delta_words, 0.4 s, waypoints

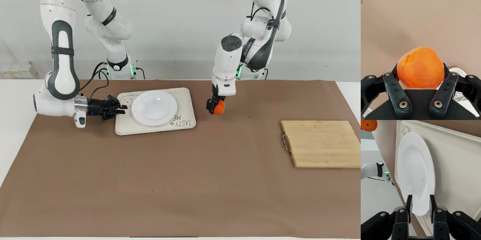R -257 802 646, 80 51 33, -45 86 -23, 28. L 168 786 646, -2 100 0, -66 -1 -75, 71. Camera 882, 1 81 59, 100 -1 0

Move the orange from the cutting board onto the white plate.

R left 44 up 41 near 24 tipaway 1 tipleft 3 open 1 L left 99 down 5 away 6 cw 7 tipright 1 close 40
